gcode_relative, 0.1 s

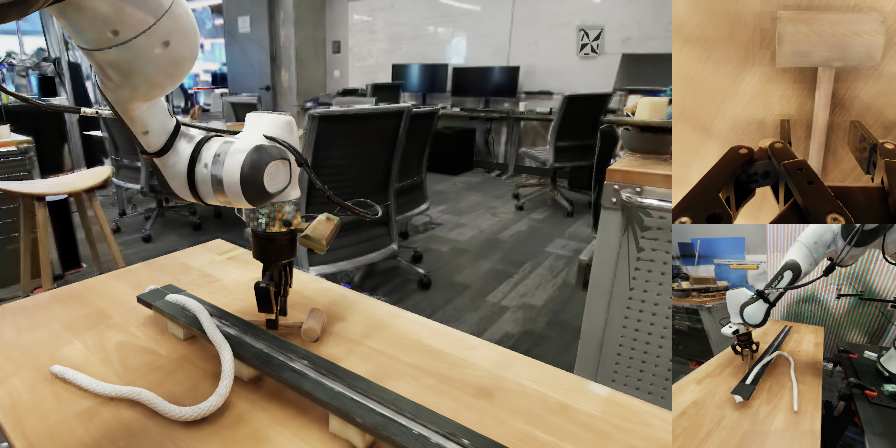R 695 101 25, -2 0 -100, -86 -51 2, 44. Camera 222 -454 430, 71 63 -31, 66 -75 -1

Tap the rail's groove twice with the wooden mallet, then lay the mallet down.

G91 G1 X-0.2 Y0.0 Z-0.4 A-0.3 B0.0 C0.0 S39.8
